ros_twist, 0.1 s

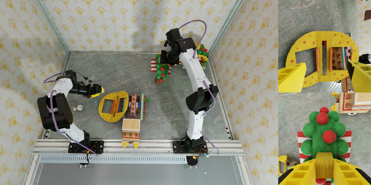R 435 -153 259, 38 20 -90, 0 -98 -21, 24. L 300 237 131, 18 -79 -59, -14 -61 78, 67. Camera -165 3 954, 49 -1 -87, 0 -100 1

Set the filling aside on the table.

right_twist: {linear: {x: -0.083, y: -0.095, z: -0.028}, angular: {x: -0.21, y: 0.08, z: -0.06}}
right_gripper: {position: 0.000}
left_twist: {linear: {x: -0.094, y: -0.022, z: -0.048}, angular: {x: 0.05, y: -0.03, z: 0.00}}
left_gripper: {position: 0.068}
